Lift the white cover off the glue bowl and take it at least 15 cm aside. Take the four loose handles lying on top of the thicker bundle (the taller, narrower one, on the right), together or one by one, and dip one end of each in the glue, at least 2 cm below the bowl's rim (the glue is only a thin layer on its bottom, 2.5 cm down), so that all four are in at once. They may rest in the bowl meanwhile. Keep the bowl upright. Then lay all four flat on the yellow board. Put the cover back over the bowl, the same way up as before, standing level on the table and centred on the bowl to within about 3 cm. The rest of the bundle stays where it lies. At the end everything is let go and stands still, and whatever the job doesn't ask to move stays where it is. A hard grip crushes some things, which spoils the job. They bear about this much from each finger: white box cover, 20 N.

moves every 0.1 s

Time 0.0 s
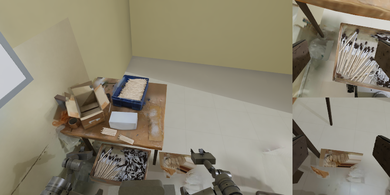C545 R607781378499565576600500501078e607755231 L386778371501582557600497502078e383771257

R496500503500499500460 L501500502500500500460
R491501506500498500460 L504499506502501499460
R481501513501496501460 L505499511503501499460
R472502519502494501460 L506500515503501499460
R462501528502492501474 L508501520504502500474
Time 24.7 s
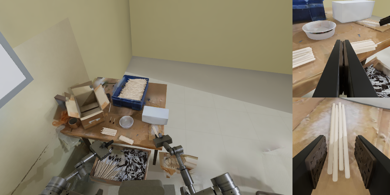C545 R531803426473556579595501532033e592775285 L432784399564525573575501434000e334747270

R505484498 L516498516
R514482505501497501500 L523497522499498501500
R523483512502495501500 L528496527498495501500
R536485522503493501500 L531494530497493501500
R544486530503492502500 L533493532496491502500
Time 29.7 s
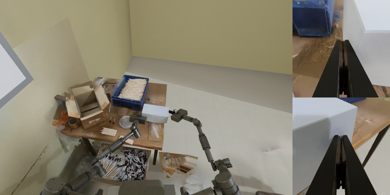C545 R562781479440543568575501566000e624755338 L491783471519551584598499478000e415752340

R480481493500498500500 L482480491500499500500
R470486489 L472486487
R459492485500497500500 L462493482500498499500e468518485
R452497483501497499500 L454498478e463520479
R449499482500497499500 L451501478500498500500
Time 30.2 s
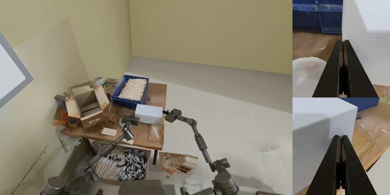C545 R543776472438543566573501568000e620757337 L472777462517551585598499481000e401760332

R448498483500497500500 L451501479
R448499488500497500500 L451501482500498499500
R447500490500497500500 L449502486500497500500
R446499494501497500500 L449502490
R445501497501497500500 L448502492499498499500
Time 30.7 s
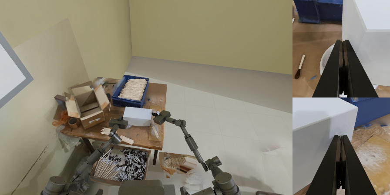C545 R516776467435543563570501572000e608758339 L445776454513551585599500485000e384766319

R446501499500497500500 L448503494
R446501499 L450503495500498500500
R456505499500498501500 L459508496e481503481
R465510499 L468512496500498500500
R479517499 L482518497
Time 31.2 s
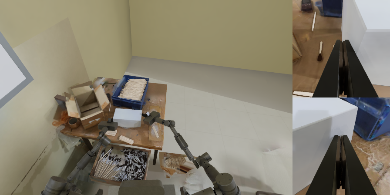C545 R493780467433542561567501574000e594757343 L423781451510551586599500488000e373768310

R489520499 L492523499
R495522499 L498523499
R497521499 L500521499
R499515499 L501515500
R499511499 L502510500
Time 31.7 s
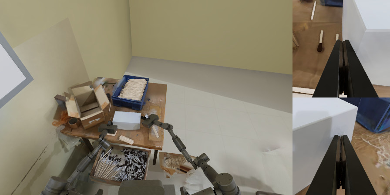C545 R492790466433542561567501574000e590757342 L421791450510551585599499489000e374769306

R499506499 L502506500
R499503499 L501503500
hold
L502499500
L502499500
L502499500
hold
R502500500 L498499499
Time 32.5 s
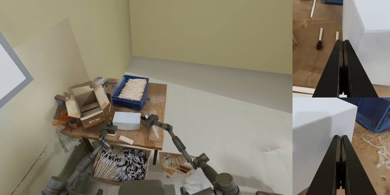C545 R491790467432542561567501574000e590758342 L421792450510551585599499489000e374769305

R505500500 L495499499
R507501500 L494500499
R508501501 L492500499
R508498498 L494498494
R509497494 L497497489
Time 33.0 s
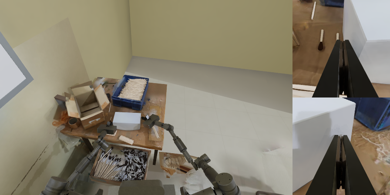C545 R494790465432542560566501575000e593759340 L420790449512550586599498488000e372769303

R516494486 L497495480
R522492480 L495492472
R524491480500499499540 L494491469500500500540
R524490480500499499540 L494491469500500500540
R523488480500500500540 L494489470500500500540
